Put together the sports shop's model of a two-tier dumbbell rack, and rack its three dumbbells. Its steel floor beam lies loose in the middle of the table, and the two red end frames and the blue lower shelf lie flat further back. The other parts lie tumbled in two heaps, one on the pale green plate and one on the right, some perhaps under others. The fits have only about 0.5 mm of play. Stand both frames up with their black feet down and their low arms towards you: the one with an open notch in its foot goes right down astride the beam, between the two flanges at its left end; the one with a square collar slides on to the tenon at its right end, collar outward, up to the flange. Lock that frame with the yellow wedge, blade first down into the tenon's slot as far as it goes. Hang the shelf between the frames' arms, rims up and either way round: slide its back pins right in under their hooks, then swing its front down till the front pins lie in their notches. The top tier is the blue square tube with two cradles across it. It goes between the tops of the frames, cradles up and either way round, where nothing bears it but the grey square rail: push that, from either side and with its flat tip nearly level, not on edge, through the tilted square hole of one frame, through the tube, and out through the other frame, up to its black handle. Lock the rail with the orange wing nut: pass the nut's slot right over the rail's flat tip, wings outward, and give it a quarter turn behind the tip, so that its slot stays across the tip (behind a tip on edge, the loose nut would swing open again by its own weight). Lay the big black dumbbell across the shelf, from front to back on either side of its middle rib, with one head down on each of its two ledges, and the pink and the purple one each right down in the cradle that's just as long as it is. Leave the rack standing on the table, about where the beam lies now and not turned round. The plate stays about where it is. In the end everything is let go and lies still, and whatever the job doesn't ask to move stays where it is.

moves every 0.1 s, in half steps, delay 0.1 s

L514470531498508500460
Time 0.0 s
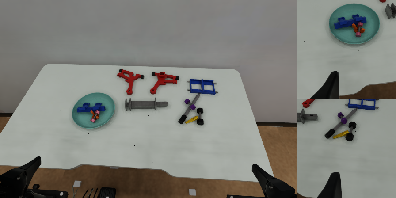C556 R573593269497563578600499505099 L429590275507563578599505487100

L527440563496516498460
L535430582498520498467
L537434586500518496486
L535446582500518494495
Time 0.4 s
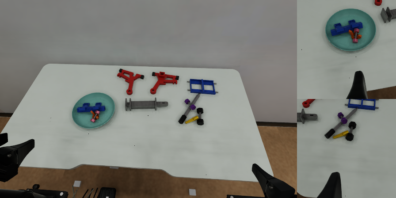C556 R573593269497563578600499505099 L432583284511566575598506480056

L525462557500512494500
L525470559500510496500
L524474567498506498500
L528472581498508496500
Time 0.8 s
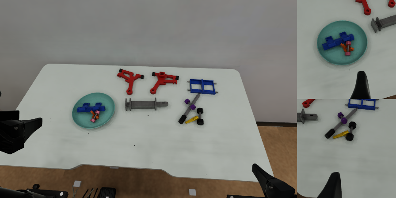C556 R573593269497563578600499505099 L436578293518567572596504472053

L523478559500506496500
L525484563500508496500
L530488570498508496500
L535488584498510496500
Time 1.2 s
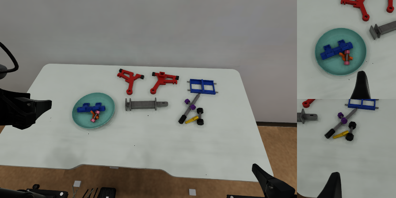C556 R573593269497563578600499505099 L439576304520569570595503470053

L527488561500508496500
L531494560500506496500
L534500566500506496500
L539506582500506496500
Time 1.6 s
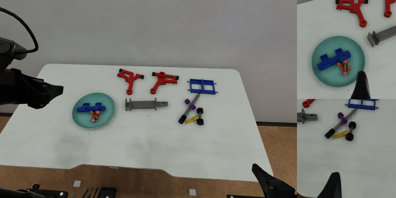C556 R573593269497563578600499505099 L443576314523570567594502465053

L525502561
L529506560500504496500
L534512564498506496500
L540516578498506496500
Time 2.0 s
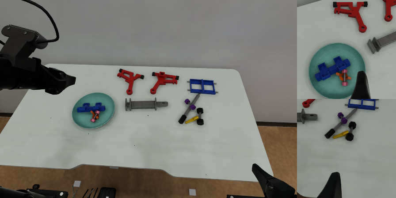C556 R573593269497563578600499505099 L447579325525572565593501464053

L531512556500504496500
L531516556500504496500
L533522560
L540532572500506496500
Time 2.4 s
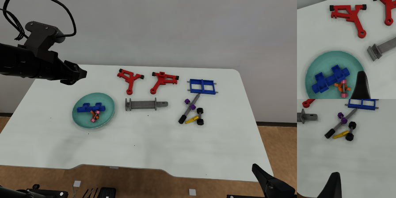C556 R573593269497563578600499505099 L451583334526573563592500462053

L531522552
L531524550500504498500
L533530554
L538542566500502498500
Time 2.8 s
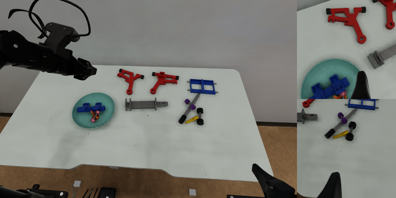C556 R573593269497563578600499505099 L455589343527574561591500459053

L529530549
L529532547500502498500
L533538548500502498500
L537550556498502498500
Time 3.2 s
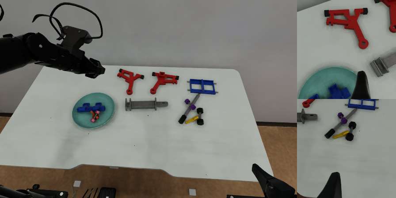C556 R573593269497563578600499505099 L459596351527576560591500459053

L530536540
L528540539500502498500
L530546542
L535558548500502500500
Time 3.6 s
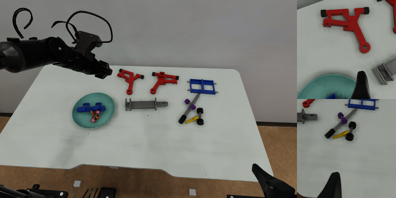C556 R573593269497563578600499505099 L462605357527577558591499458053

L528542535
L526544533
L528550535500502500500
L532564540
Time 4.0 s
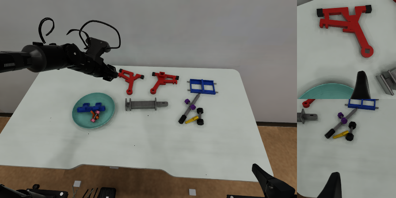C556 R573593269497563578600499505099 L466615363527578556590500457053

L526546529
L523548525500500500500
L525554527500500502500
L530568532
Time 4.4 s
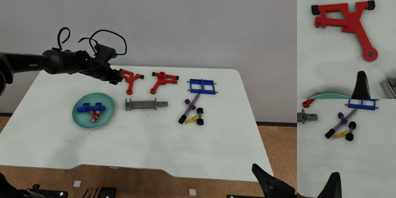C556 R573593269497563578600499505099 L469625367526579555590501456053

L523550523
L521552519500500502500
L521558519500500502500
L523566521
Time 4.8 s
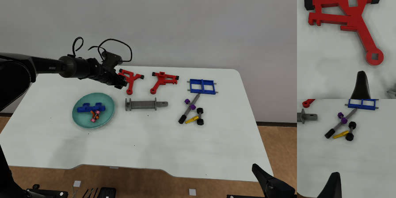C556 R573593269497563578600499505099 L471636370525581554590502456053

L519552515500500502500
L517544511500500502500
L517534511
L515532509502500502500
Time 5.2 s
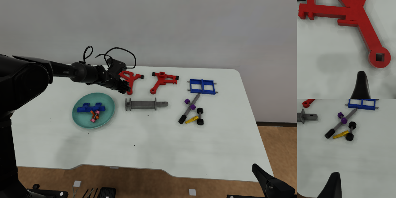C556 R573593269497563578600499505099 L473646371523582552589503455053

L512530507
L510524507
L510518507500500500500
L510516507
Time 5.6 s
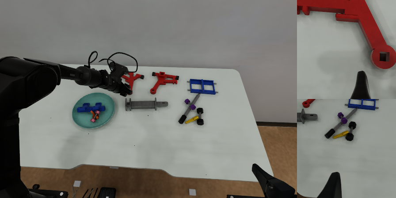C556 R573593269497563578600499505099 L474651372522582552589504455053

L510514505
L510514503
L510514503
L510508505
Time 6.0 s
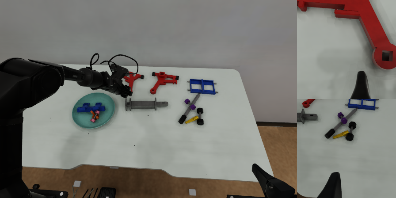C556 R573593269497563578600499505099 L474654372522583551589504455053

L510502505
L510498505
L510496505
L510496505
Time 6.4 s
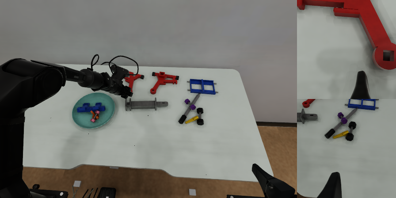C556 R573593269497563578600499505099 L474655372522583552589504455053

L508498504
L504498502
hold
hold
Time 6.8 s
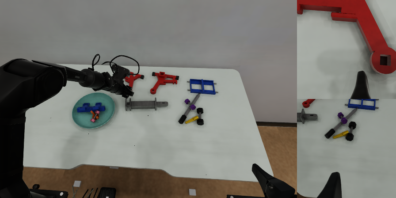C556 R573593269497563578600499505099 L475655372523582552589504455053

hold
L507512510500500502500
L511522517
L513528519
L509520512
L506518508
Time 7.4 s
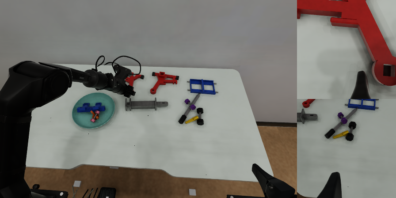C556 R573593269497563578600499505099 L477658375522582553590504456053

L506516506
L506518506
L506518504
L504518504
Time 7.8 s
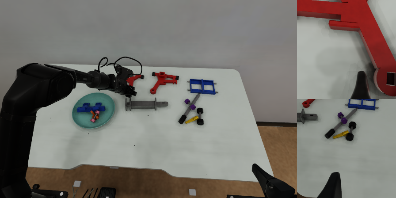C556 R573593269497563578600499505099 L478661377522582553590504456053

L504516504
L504514504
L502508502
L500506498
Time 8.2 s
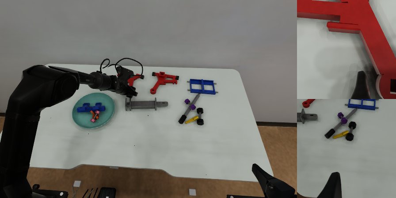C556 R573593269497563578600499505099 L478663378522582553590504456053

L500504496
L500502494
L500502494
L500502494
L500502496
hold
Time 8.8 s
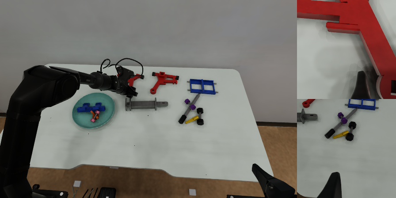C556 R573593269497563578600499505099 L479663378522582553590505456053

hold
hold
hold
hold
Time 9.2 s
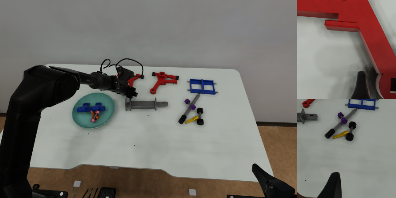C556 R573593269497563578600499505099 L478664378522582552589505455053

L500500500500502500460
L500500500500502500460
L500498500500502500462
L498498502500500500470
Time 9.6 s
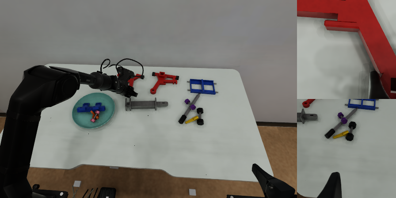C556 R573593269497563578600499505099 L479664378522583552589505455032

L498500502500500500470
L498498502500498500470
L498500500
L498500500
hold
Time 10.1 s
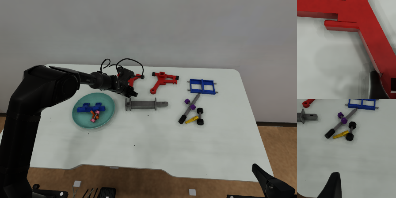C556 R573593269497563578600499505099 L479664378522583552589505455032

hold
hold
L498470496
L498442494498498498490
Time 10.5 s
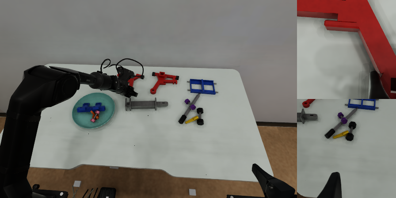C556 R573593269497563578600499505099 L479663378522583552589505455032

L498418492487488491490
L500404498481478483490
L498406500477468477490
L496412502475466475490
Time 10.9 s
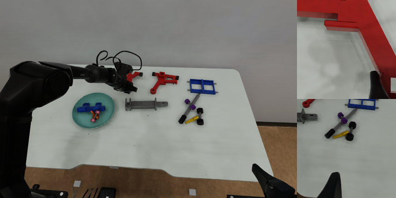C556 R573593269497563578600499505099 L478654376522586546592496462032

L498418500475466475490
L502422496473466473490
L504426492473466473490
L506428492471466474490
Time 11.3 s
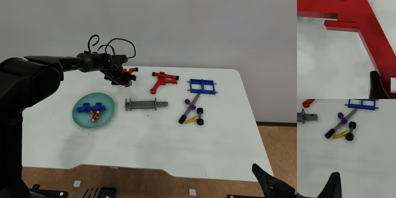C556 R573593269497563578600499505099 L477643375524590536597481482032

L506430492471466474490
L506432492473466473490
L505434490473468473490
L505434490473468473490
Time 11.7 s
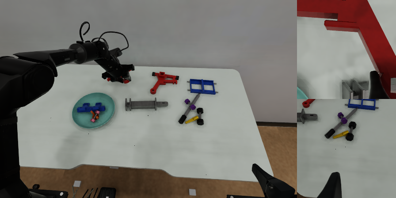C556 R573593269497563578600499505099 L477635374529592525595468507032

L505436490472468471490
L505438490472468471490
L507440490472468471490
L507442490471468474490
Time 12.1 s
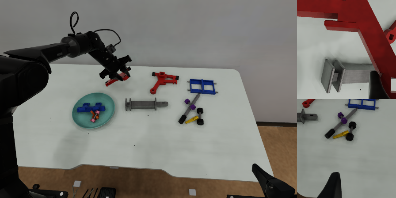C556 R573593269497563578600499505099 L476628372537591515586460530032

L507444490471468474490
L507446490471468474490
L507450488470468472490
L507454486470468472490
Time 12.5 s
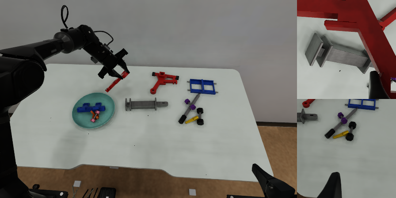C556 R573593269497563578600499505099 L476623371546588507573457553032

L507458484470468472490
L507462482469468474490
L507466480469468474490
L507468480469468474490
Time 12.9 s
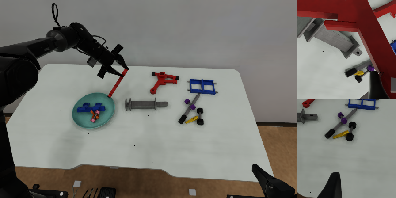C556 R573593269497563578600499505099 L475619369556583504555459573032

L507470480468468472490
L507470482468468472490
L507474486468468472490
L505476488470466472490
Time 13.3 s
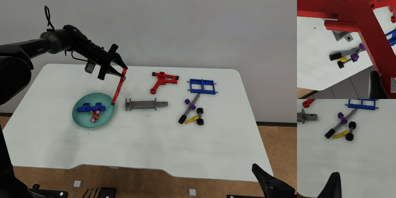C556 R573593269497563578600499505099 L475617367565576502535468588032

L505478488470466472490
L505480488470466472490
L504492494475470475490
L504502496479474479490
